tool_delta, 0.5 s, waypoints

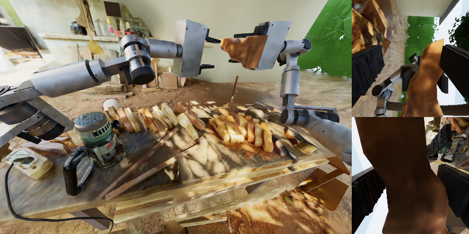R 212 27 445, -97 8 -22, 10 99 -7, 64. L 141 53 475, 81 7 59, 3 -100 9, 72. Base. Head -10 37. Camera 510, 4 60 80, 100 -7 0

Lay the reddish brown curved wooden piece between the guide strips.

R500500500500500500489 L480532505489493496500 B500500500 E500500
